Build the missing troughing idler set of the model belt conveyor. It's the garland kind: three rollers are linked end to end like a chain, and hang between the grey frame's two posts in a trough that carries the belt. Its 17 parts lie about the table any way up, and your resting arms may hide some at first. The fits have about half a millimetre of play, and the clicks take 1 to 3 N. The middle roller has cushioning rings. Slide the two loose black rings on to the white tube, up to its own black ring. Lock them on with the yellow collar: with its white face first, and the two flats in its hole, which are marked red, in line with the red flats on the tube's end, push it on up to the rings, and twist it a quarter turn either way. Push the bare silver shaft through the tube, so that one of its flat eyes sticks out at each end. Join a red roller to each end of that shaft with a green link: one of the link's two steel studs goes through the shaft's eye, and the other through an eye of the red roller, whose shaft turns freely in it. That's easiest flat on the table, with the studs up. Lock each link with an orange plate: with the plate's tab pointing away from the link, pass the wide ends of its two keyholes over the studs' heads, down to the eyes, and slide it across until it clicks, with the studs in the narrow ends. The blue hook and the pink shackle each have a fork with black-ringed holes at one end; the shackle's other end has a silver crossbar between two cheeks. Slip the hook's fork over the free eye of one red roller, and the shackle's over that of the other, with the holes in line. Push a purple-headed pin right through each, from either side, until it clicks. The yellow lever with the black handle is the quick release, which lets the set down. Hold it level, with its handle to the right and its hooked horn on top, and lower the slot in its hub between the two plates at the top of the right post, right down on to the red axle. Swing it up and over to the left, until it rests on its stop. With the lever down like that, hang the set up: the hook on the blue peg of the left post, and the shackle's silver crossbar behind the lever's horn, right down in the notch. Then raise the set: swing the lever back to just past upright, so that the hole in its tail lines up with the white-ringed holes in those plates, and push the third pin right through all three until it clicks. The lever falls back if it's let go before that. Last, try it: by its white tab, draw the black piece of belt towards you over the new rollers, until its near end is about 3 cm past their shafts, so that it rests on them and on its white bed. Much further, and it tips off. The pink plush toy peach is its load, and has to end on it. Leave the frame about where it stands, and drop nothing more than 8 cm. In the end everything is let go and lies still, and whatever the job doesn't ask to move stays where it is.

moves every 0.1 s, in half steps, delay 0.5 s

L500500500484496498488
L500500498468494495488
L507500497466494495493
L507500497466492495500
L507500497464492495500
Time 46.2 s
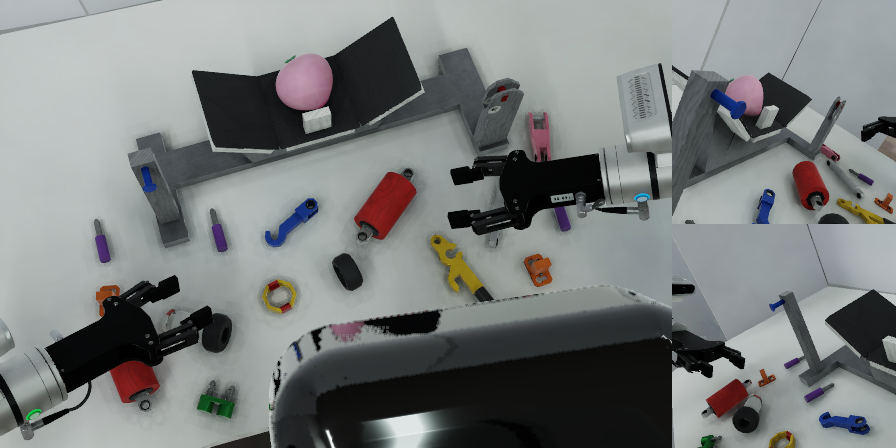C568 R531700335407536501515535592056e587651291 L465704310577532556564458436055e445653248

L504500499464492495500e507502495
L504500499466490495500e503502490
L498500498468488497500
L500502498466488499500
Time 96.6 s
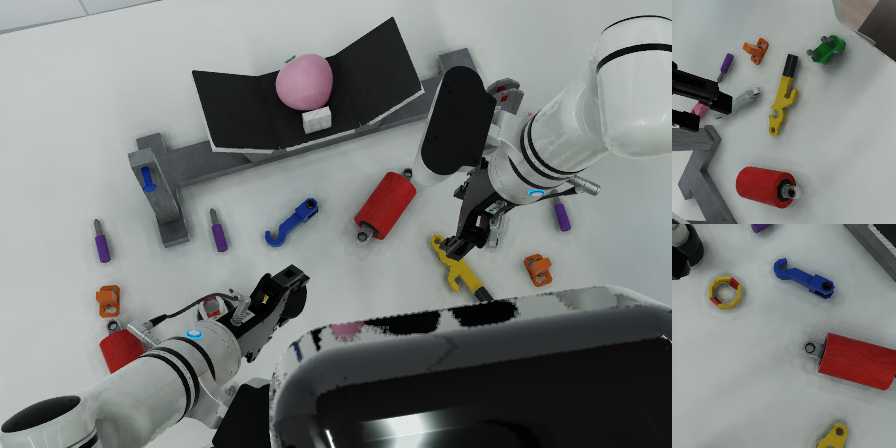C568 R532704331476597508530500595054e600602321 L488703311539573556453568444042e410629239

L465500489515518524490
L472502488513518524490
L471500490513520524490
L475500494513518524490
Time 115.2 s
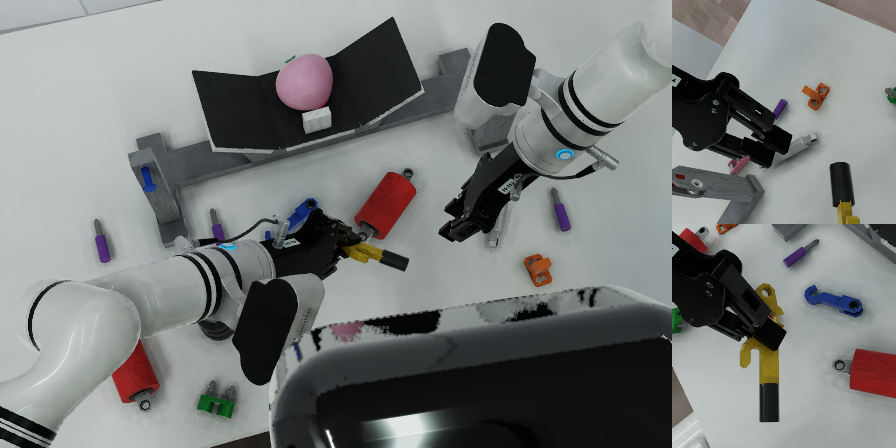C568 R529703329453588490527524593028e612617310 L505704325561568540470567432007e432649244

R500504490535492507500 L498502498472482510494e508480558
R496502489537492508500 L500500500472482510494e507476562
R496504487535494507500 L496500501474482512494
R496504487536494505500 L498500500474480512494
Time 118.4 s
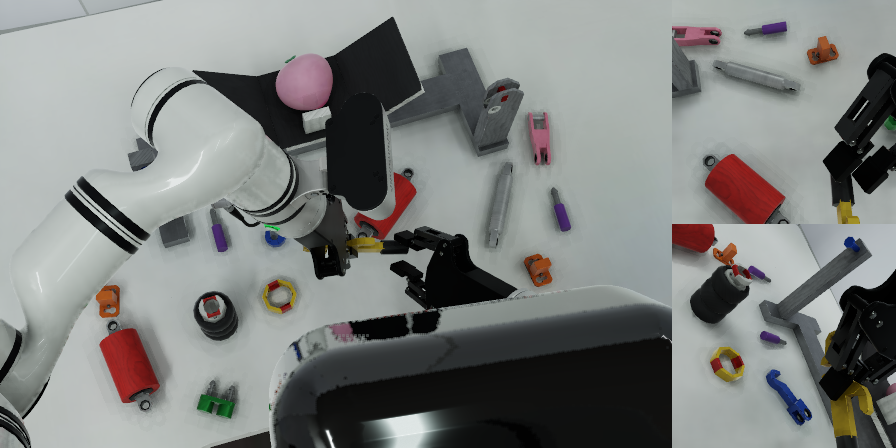C568 R517705324435547560511427568028e606645240 L504705324533594507506506400007e442636279

R495504507
R495502505
R498502502500500500472
R500502500500500500472
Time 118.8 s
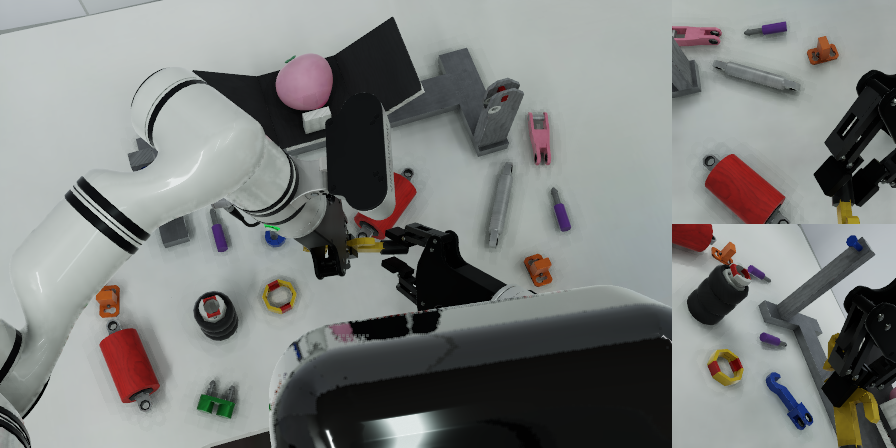C568 R515706325435547560511427568028e604646241 L504705324533594507506506400007e442636279

R500500500500500500485
R500500500500500500488
R500500500500500500488
R500500500500500500488
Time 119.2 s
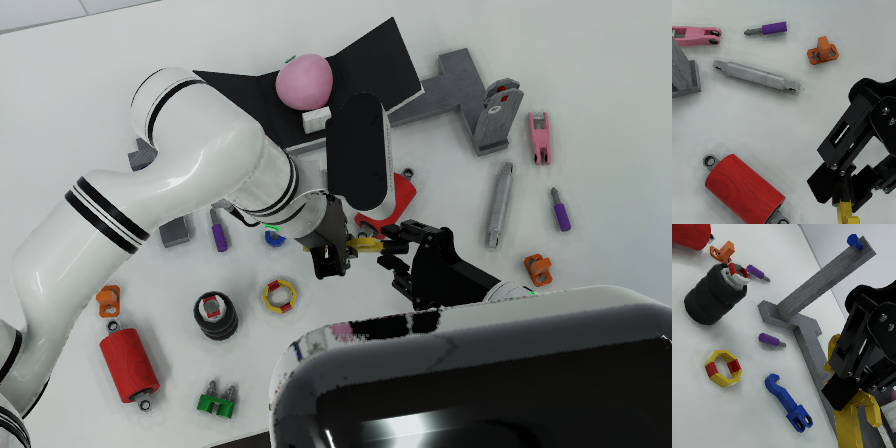C568 R514707326435547560510427568016e604647242 L504705324533594507506506400007e442636279

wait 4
L500500500500500500514
L500500500500500500511
L500500500500500500508
hold
hold
hold
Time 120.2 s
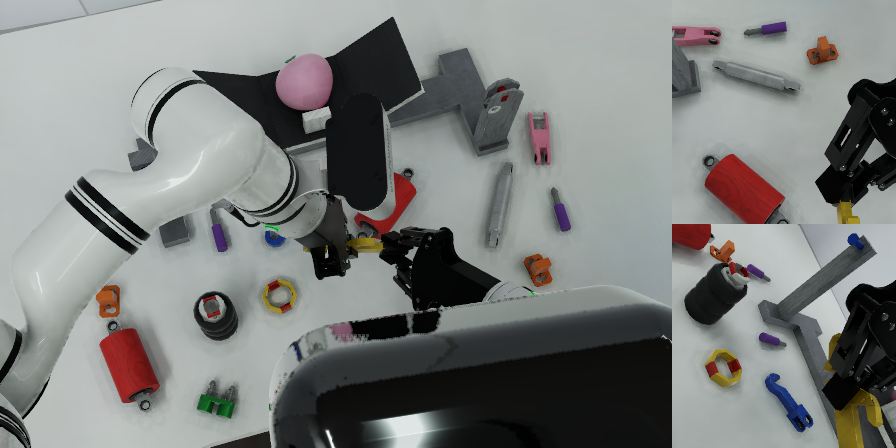C568 R514707326435547560510427568014e604647242 L504705324533594507506506400009e442636279

L494488499
L490474499
L486464498
L484462496
L465478493
L447494490
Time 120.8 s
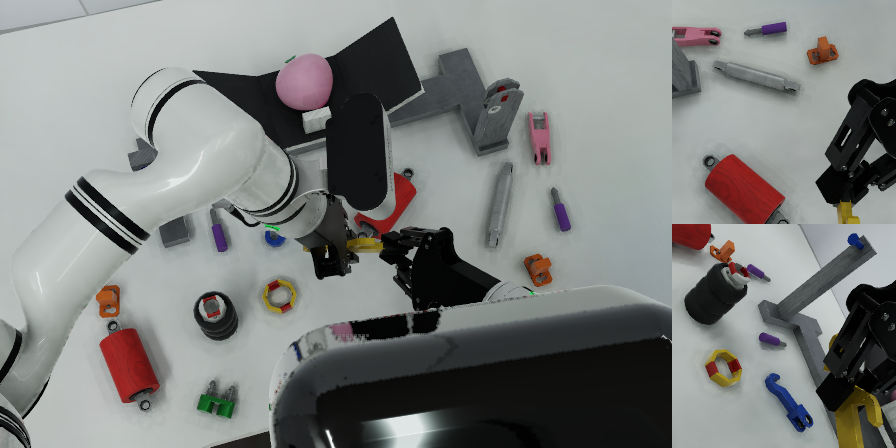C568 R514707326435547560510427568014e604647242 L504704324533594508506506400017e441635279

R517488519500496498490 L431504486
R533476535499494496490 L427506485
R532480531501496494490e534488529 L443508487
R534482531501494494490e532486529 L449510488
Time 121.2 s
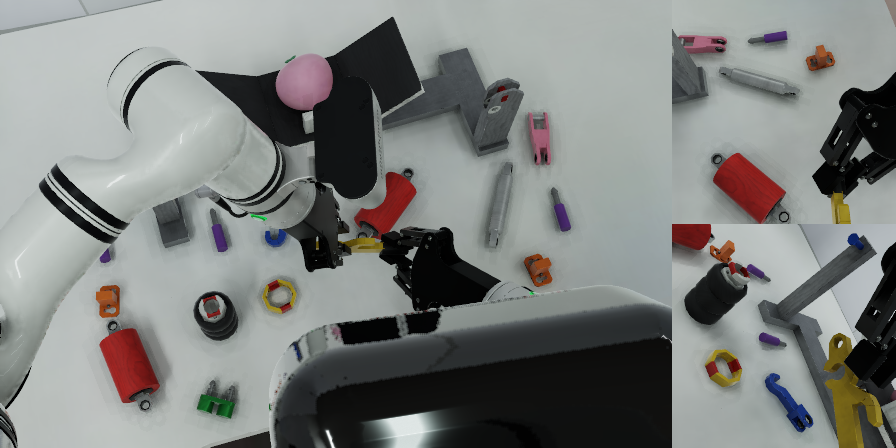C568 R514707326435547560510427568014e605647243 L501697323534594508505507400017e437633279

R541476538496496497490 L449512486
R546470547497494495490 L441516487
R546474545499492492490 L445520488
R549474548501492492490 L445522488
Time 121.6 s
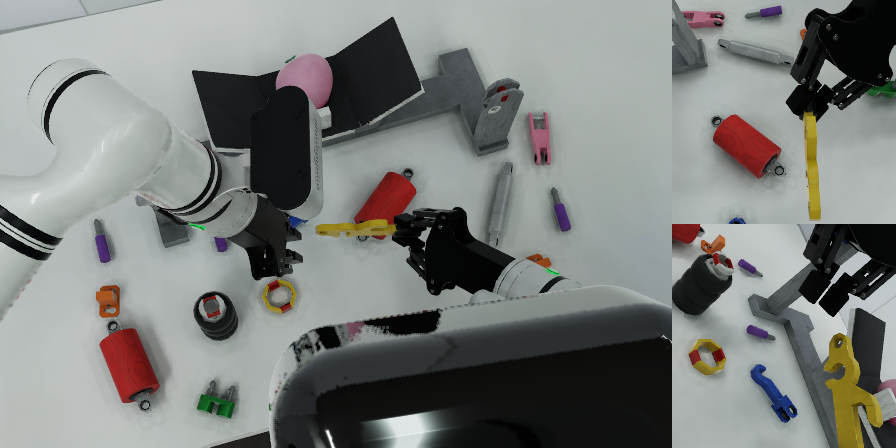C568 R519703331435548559506426567014e611645250 L487698321533594508505506400017e430633273

R549476548499492492490 L445524488
R551478550501492492490 L467514493
R551480552501492492490 L488504496
R551480554501492492490
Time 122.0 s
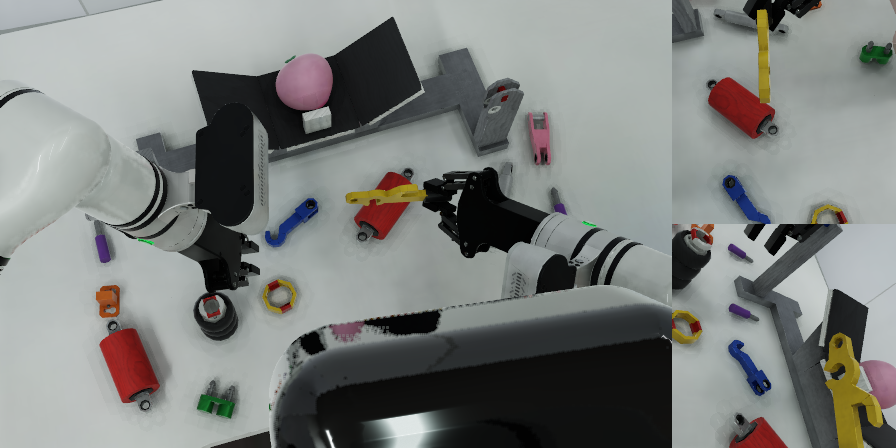C568 R527698340434551555502427569014e620638261 L477701318533594508505506400017e424633268

R550478558503492492490 Le506508499
R552478560503492490490 Le506508499
R551476562503492492490 L503502496
R547476564505492493490
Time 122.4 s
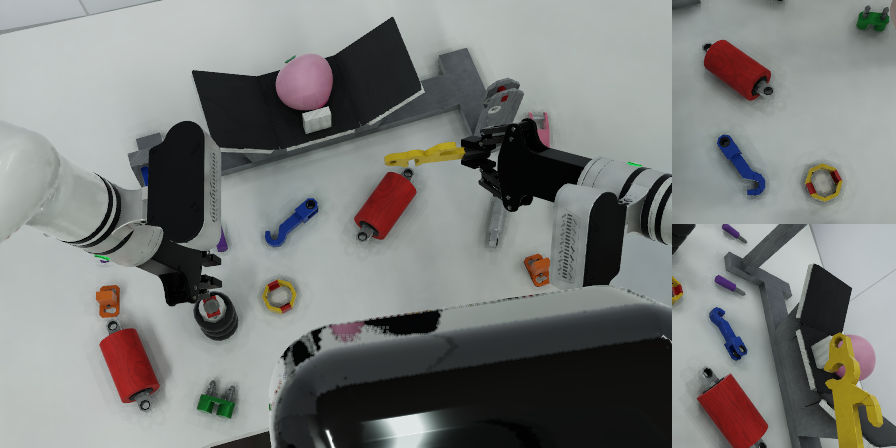C568 R537694349434555551495429570014e628623278 L470704317533594507506506400017e421634263

R540478559507490493490
R528484545505490497490
R521488534503492496490
R514494526503494496490e495502505
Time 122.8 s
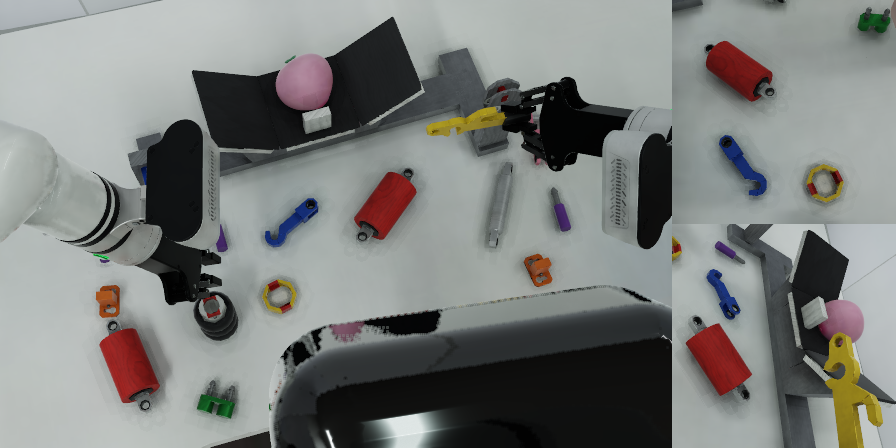C568 R548693359434559547488430571014e629605295 L470704317533594508506506400017e422634263

R513500522e502512498
R517512509
R513510506498498498490
R507504507
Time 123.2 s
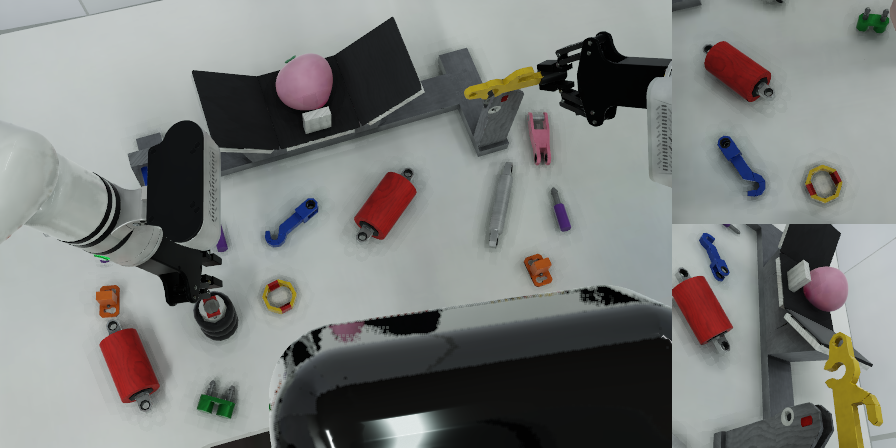C568 R556691368434561545482430569014e624596304 L470704317533594507506506400017e422634263

R501500508e505514495
R499504504e508520487
R507516497
R505518497
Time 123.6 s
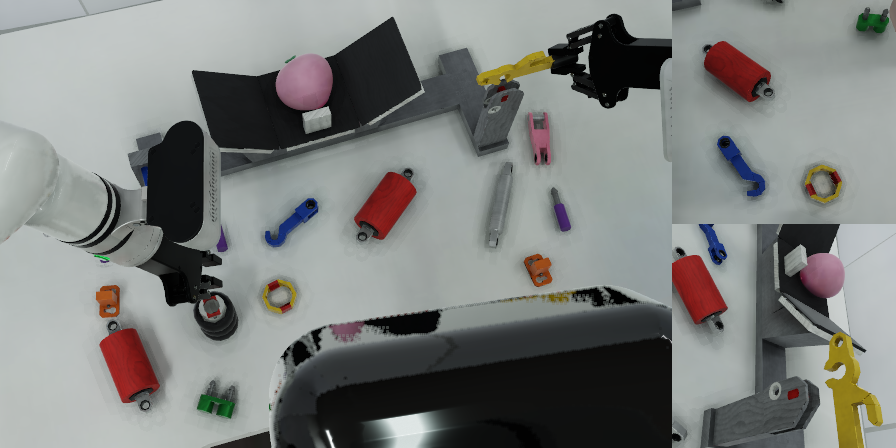C568 R560692371435562544479430568014e623597305 L470704317533594507506506400017e422634263

R500512500
R500506498
hold
hold
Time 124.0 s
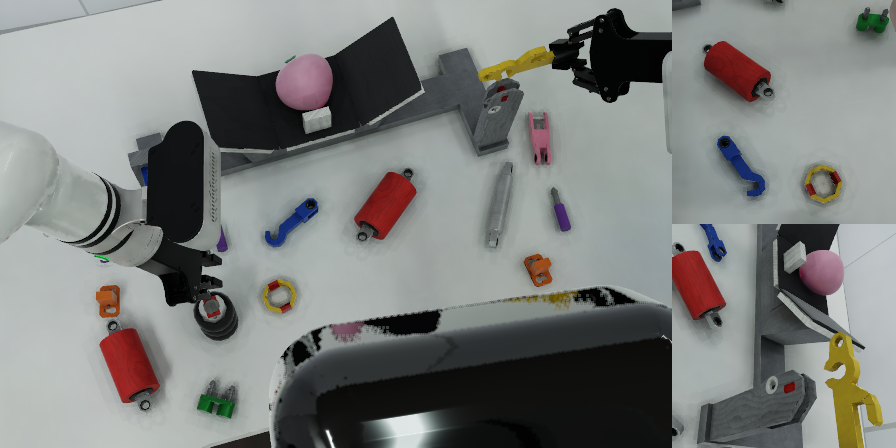C568 R560692373434562543479430568014e623599305 L470704317533594507506506400017e422634263

hold
hold
R502502500
R502504500502500502490
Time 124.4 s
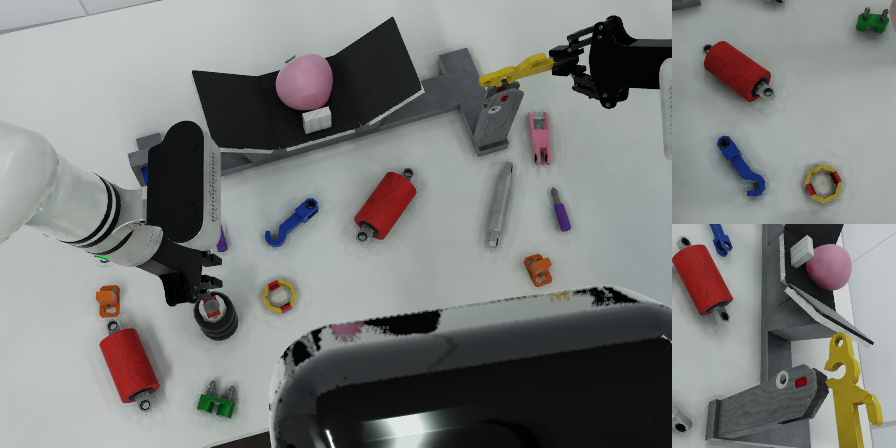C568 R560694373434562543479430568014e623601304 L470704317533594507506506400017e422634263

R500506500
R500508498
R500506500
R500508500
R498508500
R498508500
R500508500e503514494
R500508500e503514492
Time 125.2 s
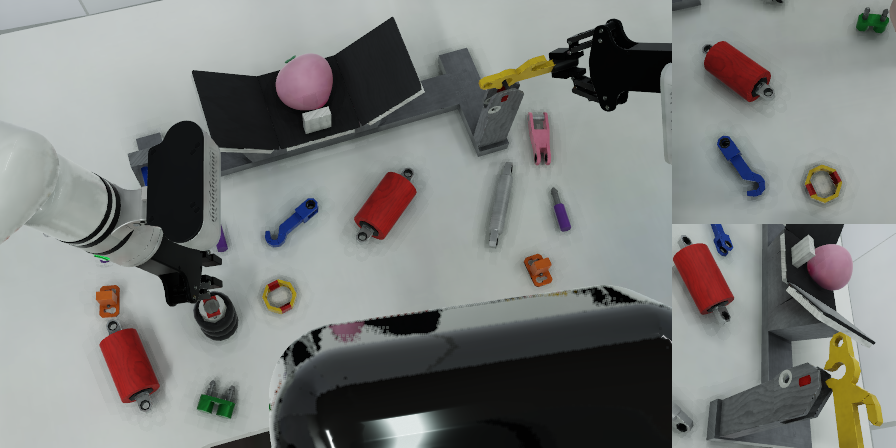C568 R560695373434561544480429567014e623603304 L470704317533594507506506400017e422634263

R502510498
R502510500
R502508500
R500508500
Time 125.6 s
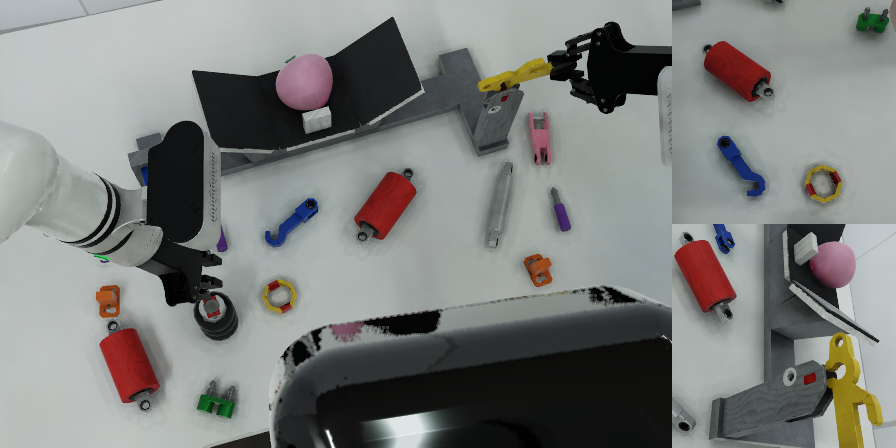C568 R560696373434561544479429567014e623604304 L470704317533594507506506400017e422634263

R500510500
R498510500
R498508500
R498508500
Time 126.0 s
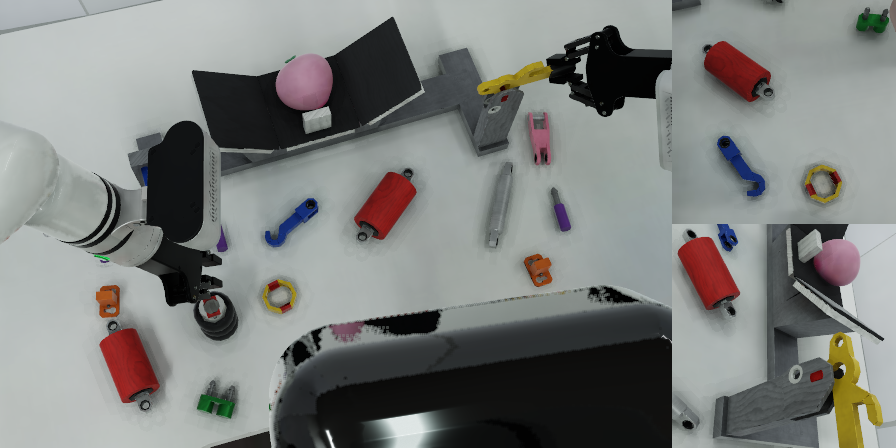C568 R560698373434561544480429567014e623606303 L470704317533594507506506400017e422634263

R498508500
R498508500
R498508500
R498508500
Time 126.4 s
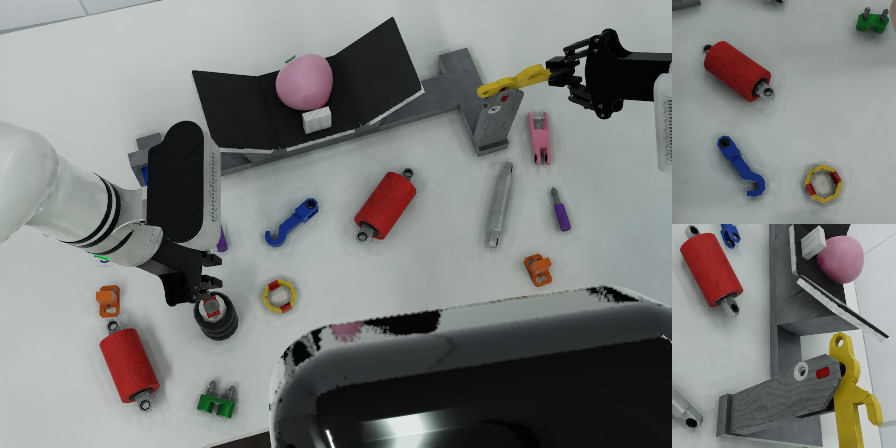C568 R560699373434561544479429567014e623608303 L470704317533594507506506400017e422634263

R498506500
hold
hold
hold
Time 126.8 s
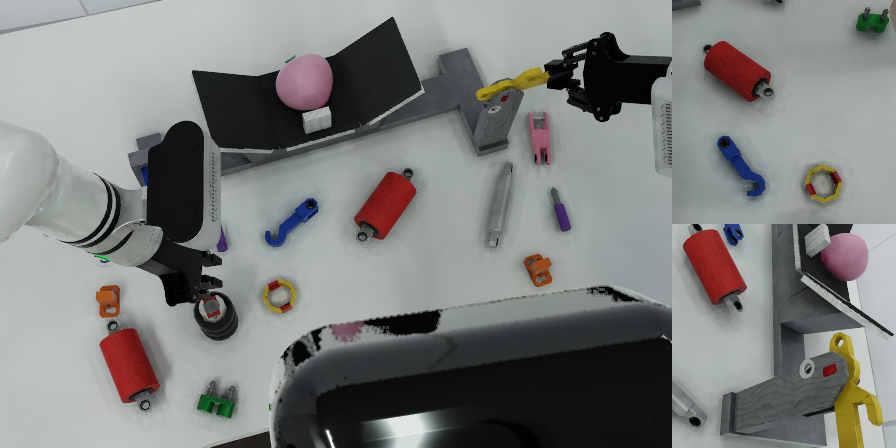C568 R560701373434561544479429567014e622609303 L470704317533594507506506400017e422634263

R500500500
R500500500502498500490
R500492500506498485490
R500484500509500469490
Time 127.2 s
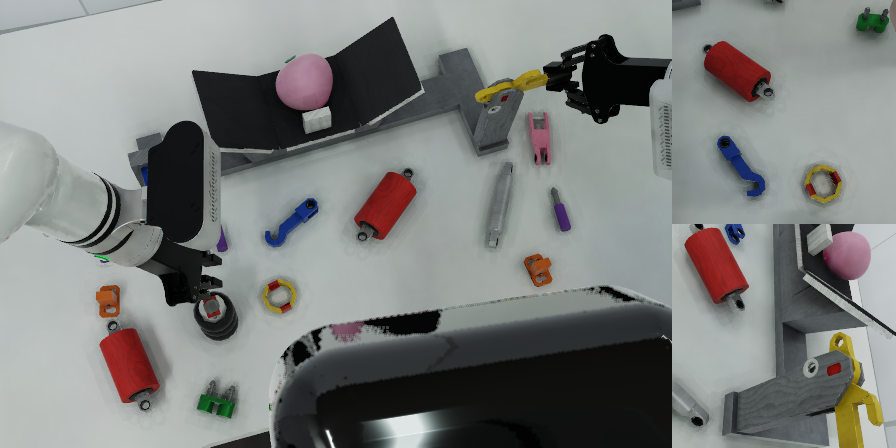C568 R560701373434561544480429567014e622608303 L470704317533594507506506400017e422634263

R502478500512500463490
R500478500512498463490
R498478498512498463490
R496478499512498463490
R496482499517496466514
R494482499525494471507e511540483
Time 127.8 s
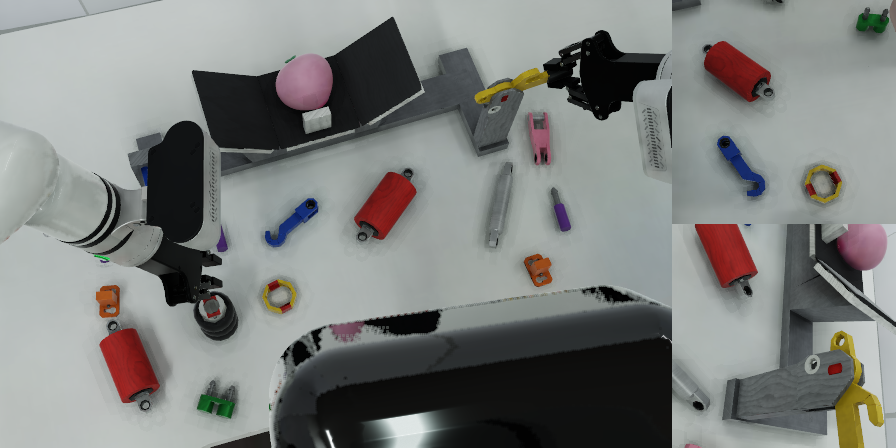C568 R560699373445569548467430563014e623602304 L470704317533594507506506400017e422634263

R494486497526492474500e516562474
R497492493524494477500
R493490495524492477500
R490488497524490475500
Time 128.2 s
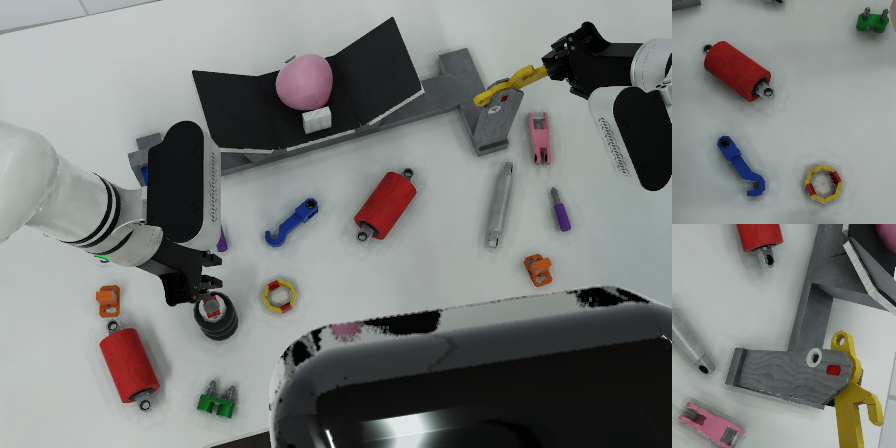C568 R559694373463576554448435556015e623598305 L470704317533594507506506400017e422634263

R488488496524486477500e503634413
R489492494523488481500
R492504485518490485500
R491512478517490484500e386662329
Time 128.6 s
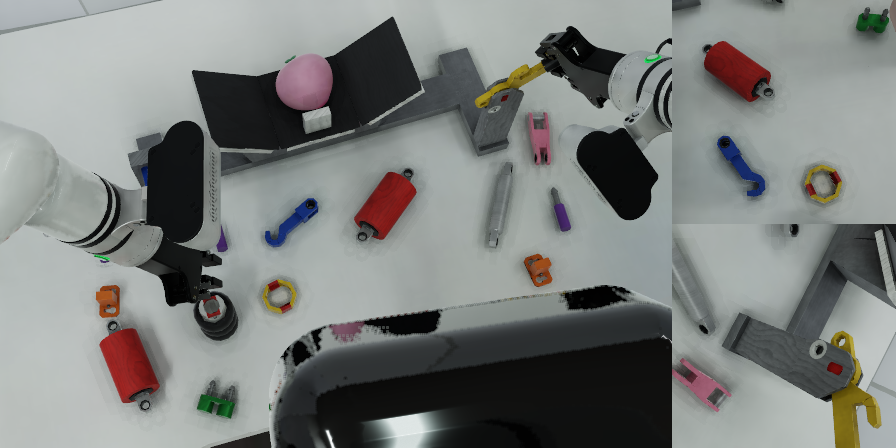C568 R558691372473570566433437539021e624610299 L470704317533594507506506400017e422634263

R484504483518488487500e383610361
R478500485518486489500e410560400
R481496491520486489500
R485496494520482485500
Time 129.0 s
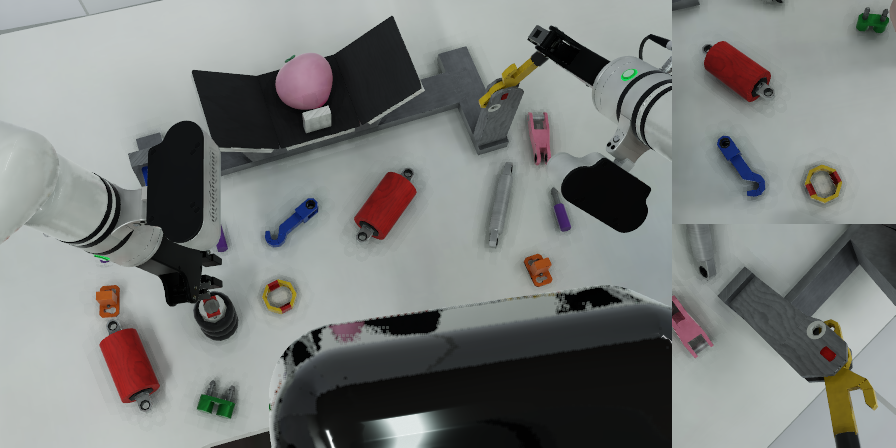C568 R555687373476560576417447516021e618634282 L470704317533594507506506400017e422634263

R487496494521480483500
R488494496521480481500
R490496497521478481500
R489498494521478483500
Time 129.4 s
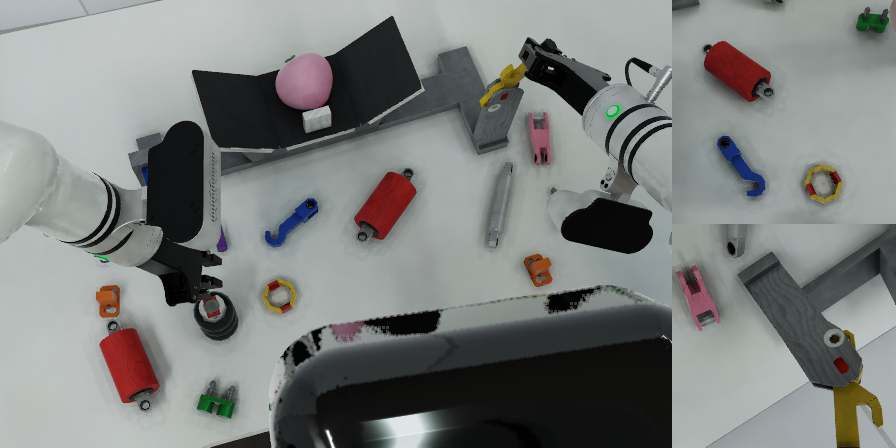C568 R552686371474551582410457498021e603651259 L470704317533594507506506400017e422634263

R491498495521476481500e525486498
R487498494519476481500
R488498496518478485500
R486496496521474483500
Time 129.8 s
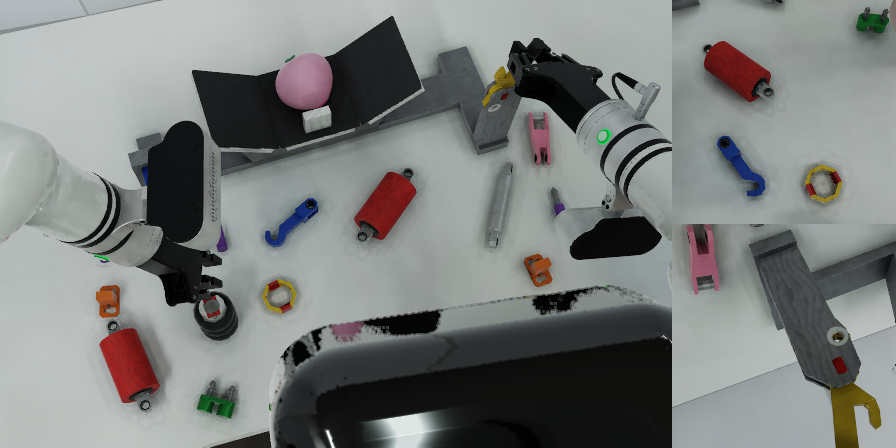C568 R549685370467542585407472477021e603651254 L470704317533594507506506400017e422634263

R484496496520478477500
R480496497520482473500
R477500494518484472500
R477502494519486470500
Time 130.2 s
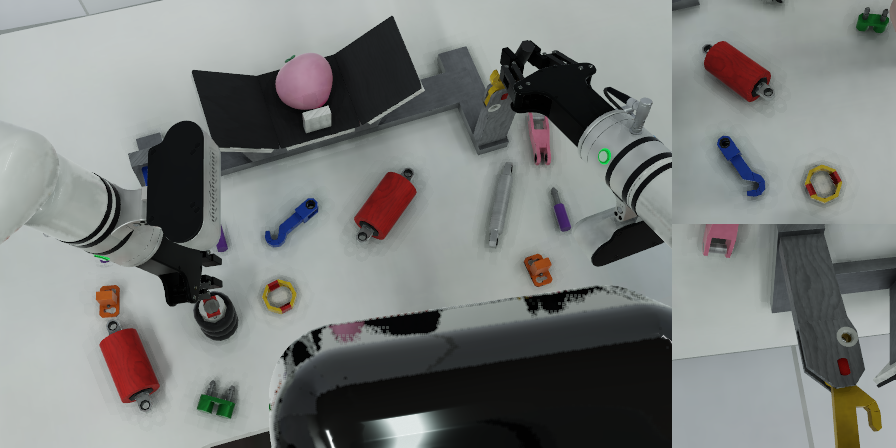C568 R546685369458534584410489459021e608648255 L470704317533594507506506400017e422634263

R477504494518488472500
R477506492516490474500
R481508493514490474500
R483508493511492479500
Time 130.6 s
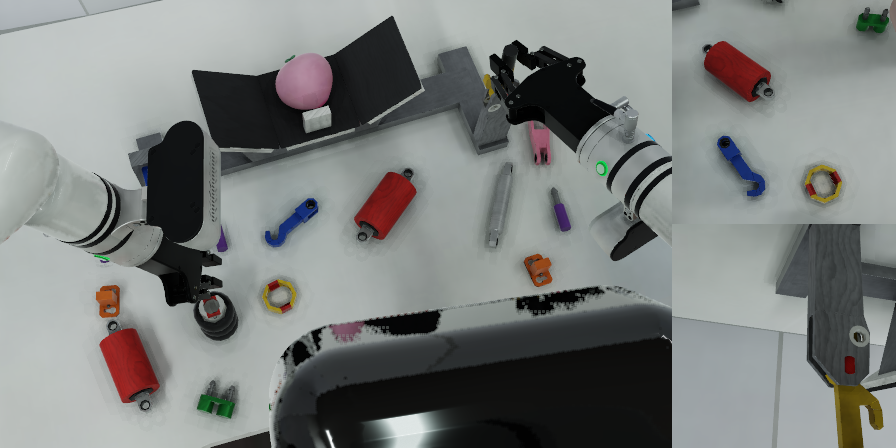C568 R543685368452531582417514446021e611646257 L470704317533594507506506400017e422634263

R486506496511494483500
R492504497505496491500
R494504497503498492500
R492506497506496487500
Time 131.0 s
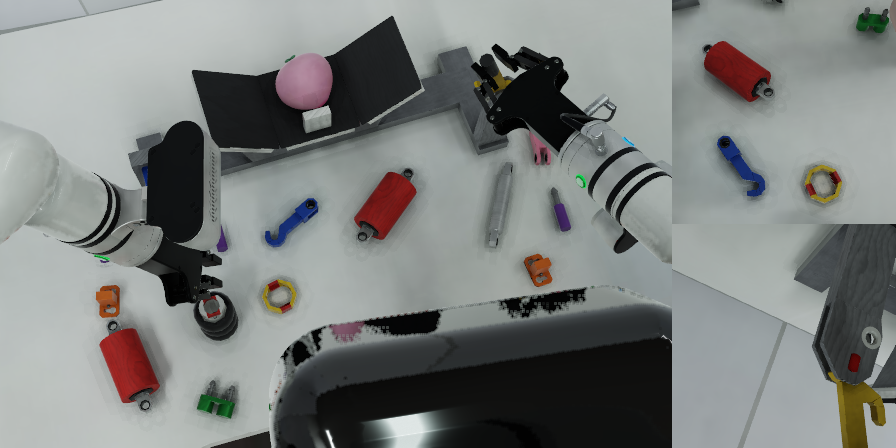C568 R539686367452531582428539443021e608648256 L470704317533594507506506400017e422634263

R490506497508494487500
R490506497508494487500
R492504497505496493500
R496502497500500498510
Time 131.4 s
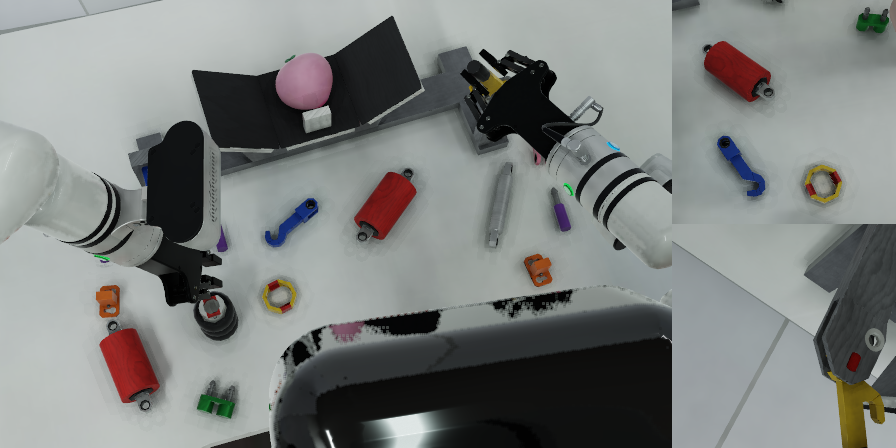C568 R537687366452531582434549443021e606649255 L470704317533594507506506400017e422634263

R500504500500500498510
R500500500500500500507
hold
hold
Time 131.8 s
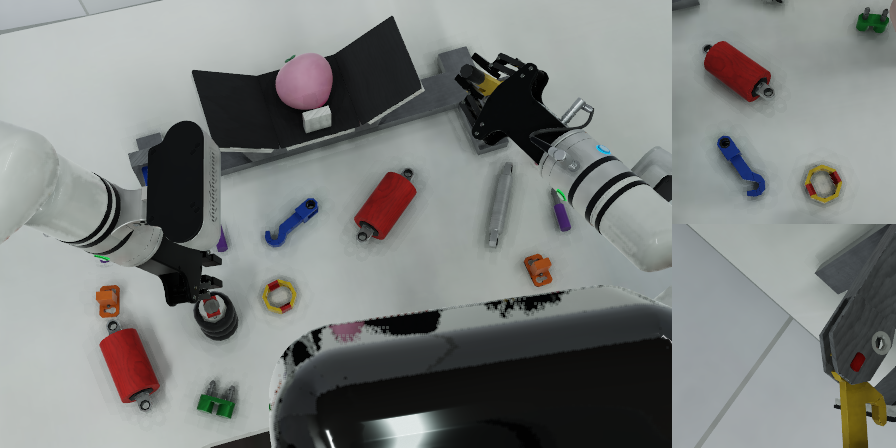C568 R535687366451531582441557443021e604650255 L470704317533594507506506400017e422634263

hold
hold
hold
hold
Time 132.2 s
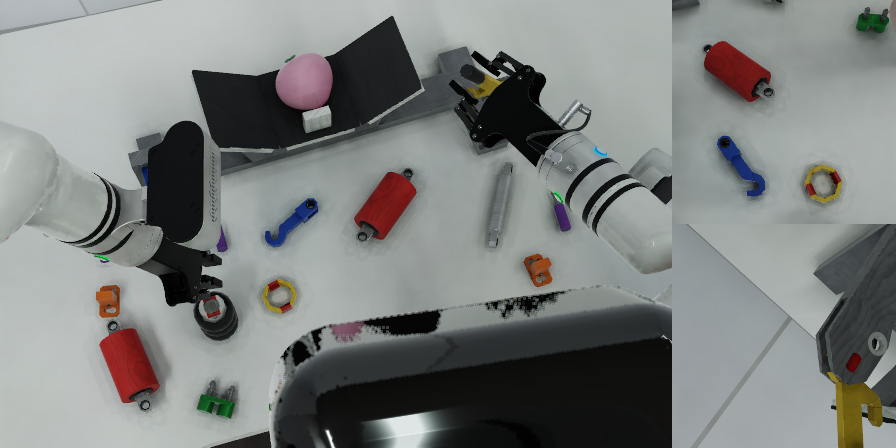C568 R535687366452531582441558443030e604650254 L470704317533594507506506400017e422634263

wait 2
R512494475498500500500
R526488449496500497500
R524504435484498487523
R512518433475494478523
R503524440473492478514
R502532444471494477500e487508494
R496532449473492478500e468522499
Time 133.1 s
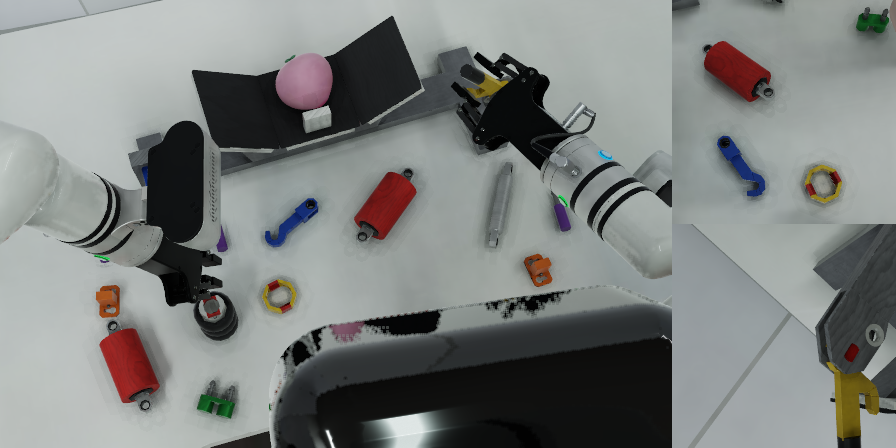C568 R537685361451531581441557443030e607648252 L470704317533594507506506400017e422634263

R486536447470496485500
R489538454473492480500
R486536456473490480500
R487534452473490480500
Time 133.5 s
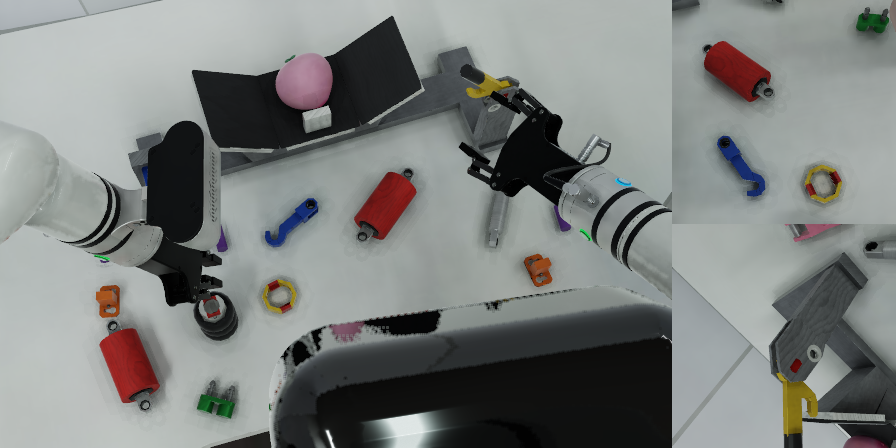C568 R539690348455554571455555430053e611645250 L470704317533594507506506400017e422634263

R488532448474490482500e471518556
R488526444474490482500
R491524438472490482500
R489524438472490482500
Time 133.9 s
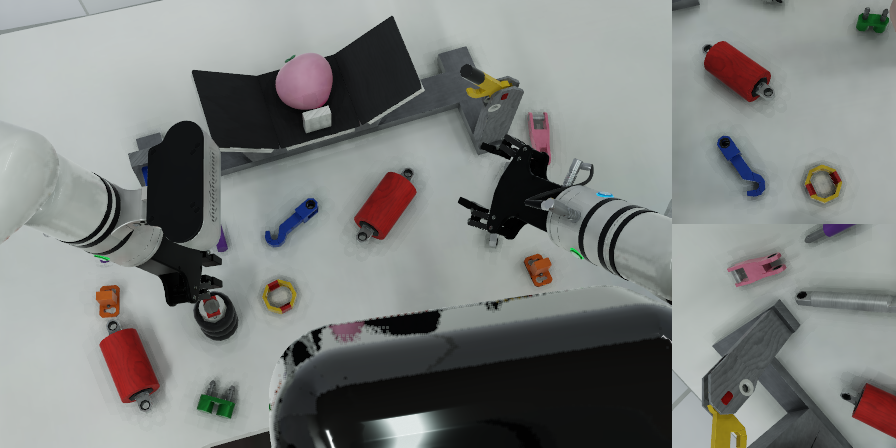C568 R537698337461574555465543417053e605649255 L470704317533594507506506400017e422634263

R491528438472490482500e481498574
R490528444474488486500e489490571
R498526459480488487500
R497522465483494489500
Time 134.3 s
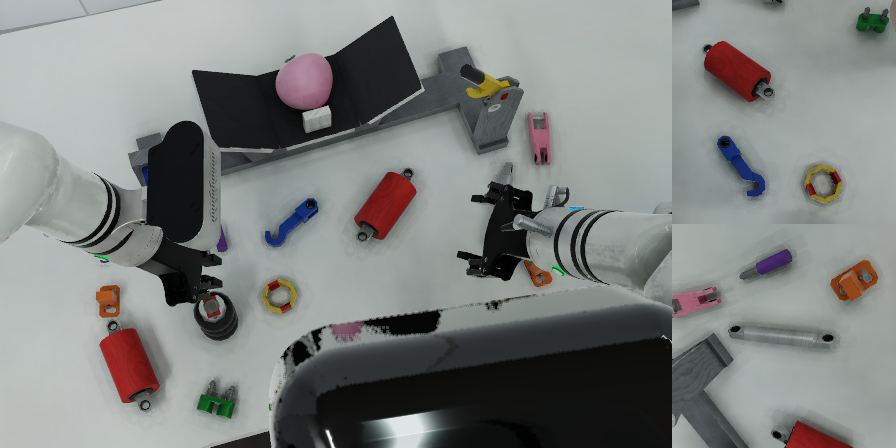C568 R536704325470588536476530407053e601652268 L470704317533594507506506400017e422634263

R495510479491496495500
R494508483493496495500e498492528
R497512481491496495500e500490530
R498512486493494495500
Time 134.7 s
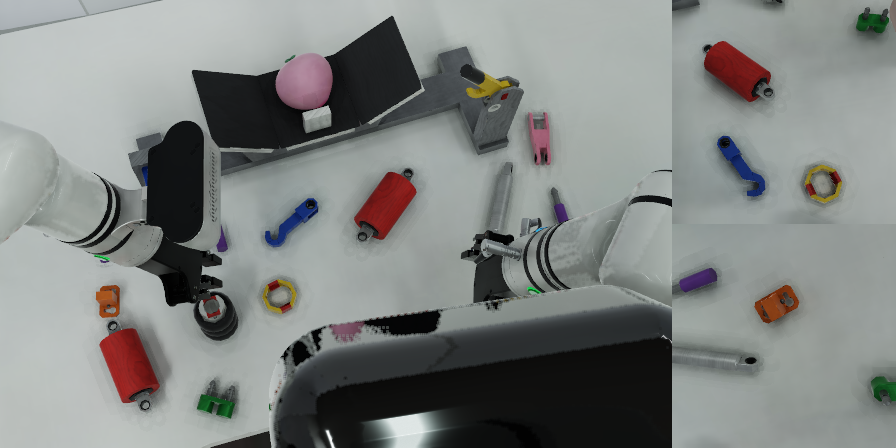C568 R535711313479596516485514402053e596652279 L470704317533594507506506400017e422634263

R498510488495496495500
R498508488494498497500
R498506490494498497500e501492518
R498506490e503490521
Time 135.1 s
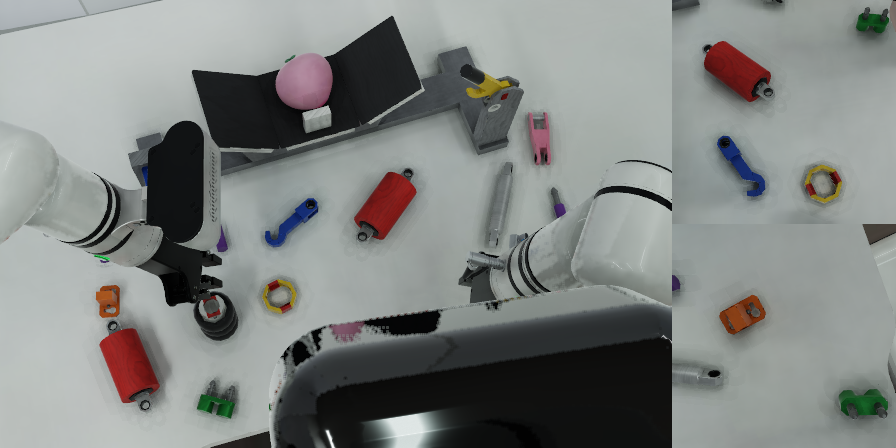C568 R534713309483598509488507401053e594652283 L470704317533594507506506400017e422634263

R499506494496498497500
R499506492
R499504496498498498500
R498502498
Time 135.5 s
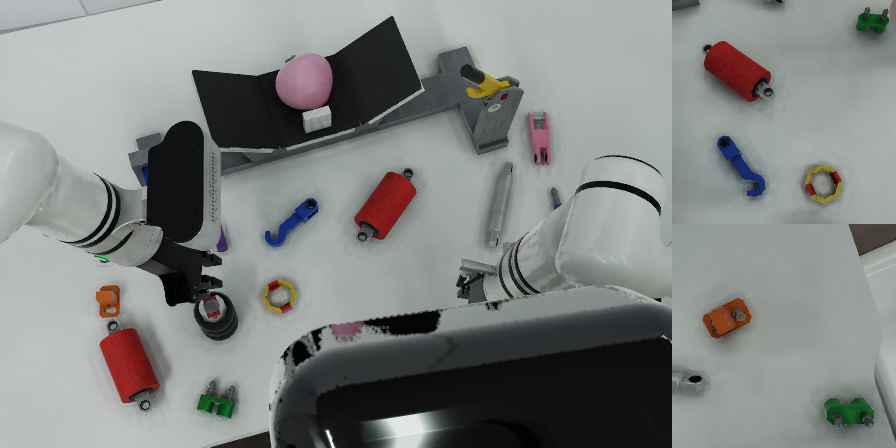C568 R534715306486599504490502401053e593651285 L470704317533594507506506400017e422634263

Re502494510
Re505496509
hold
hold
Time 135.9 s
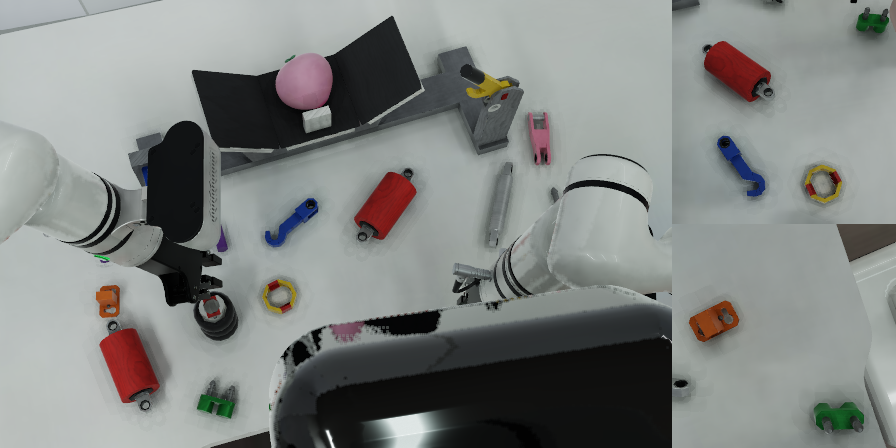C568 R535716305487599502491501400053e593650288 L470704317533594507506506400017e422634263

hold
R506522499
R514540498
R520542499
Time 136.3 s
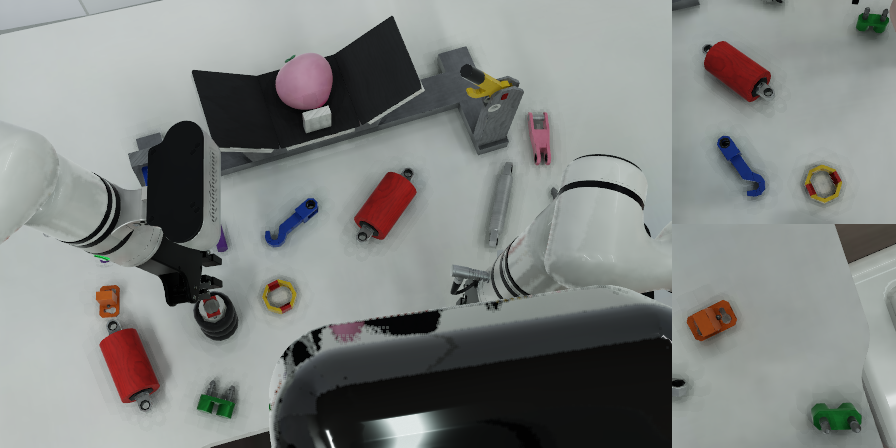C568 R534716304488599501491500400053e593650288 L470704317533594507506506400017e422634263

R512526500498500502500
R504520499
R502522500
R500522500
R500516500
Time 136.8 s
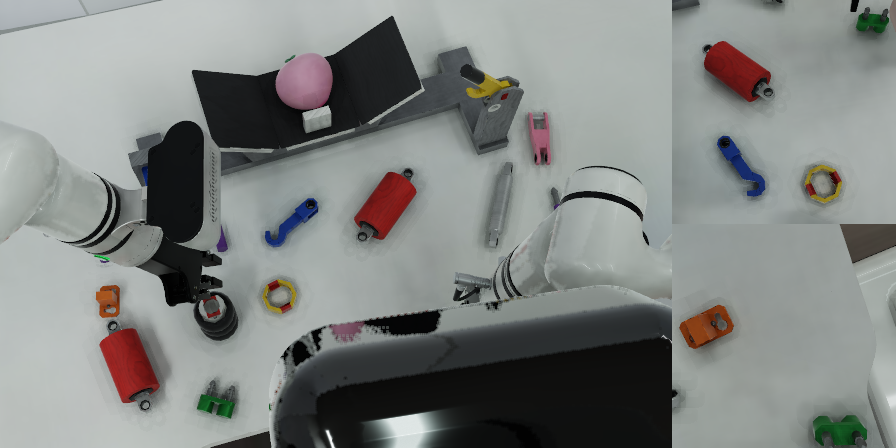C568 R536722304487599501491500400053e595650287 L470704317533594507506506400017e422634263

R498512498e503496505
R498512498e503496507
R500510502
R500510502
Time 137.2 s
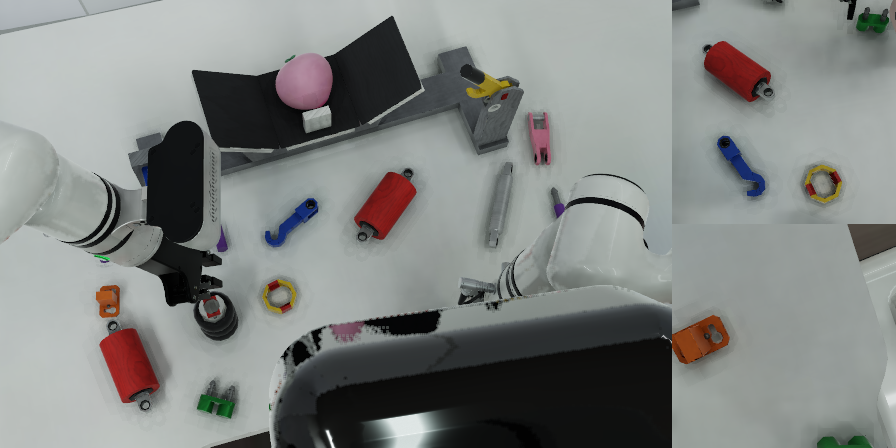C568 R537727304487599501492499400053e597650285 L470704317533594507506506400017e422634263

R500512502
R498508500
R498502498500500500460
R498500500500500500460
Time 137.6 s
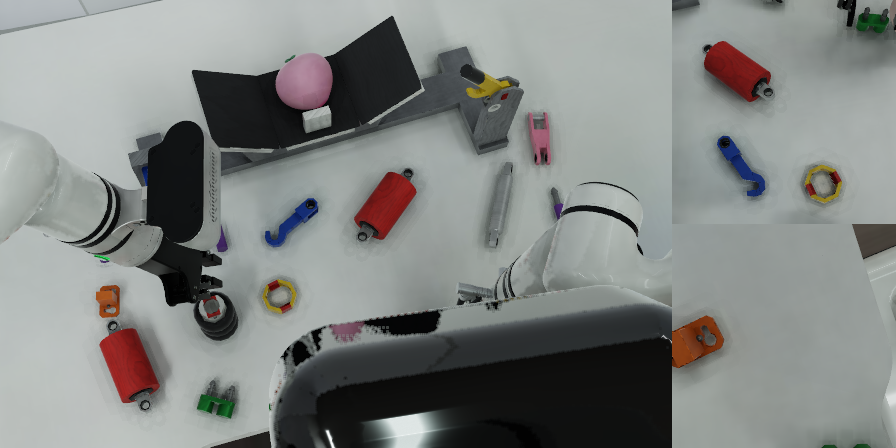C568 R537729304487599500492499400053e597650285 L470704317533594507506506400017e422634263

R500500500500500500461
R500500500500500500463
R500500500500500500463
R500500500500500500463
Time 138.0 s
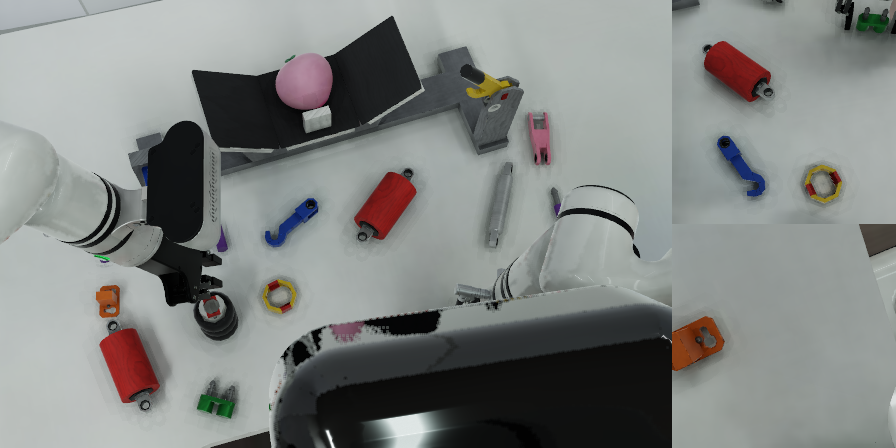C568 R537730304487599500492499400040e597650285 L470704317533594507506506400017e422634263

hold
hold
hold
hold
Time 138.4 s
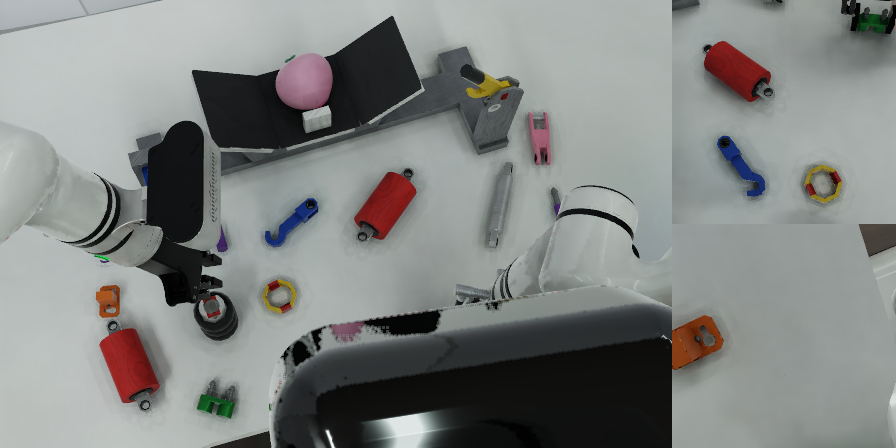C568 R537730304487599500492499400038e596650286 L470704317533594507506506400017e422634263

R492474501500508500490
R484450502500514498490
R465458503502522498490
R455476505500530500490
R447484504500534500490e449506519
R449488504500534498490e450500525
R448490506500530500490
R450492507500534500490
R449494502502534500490
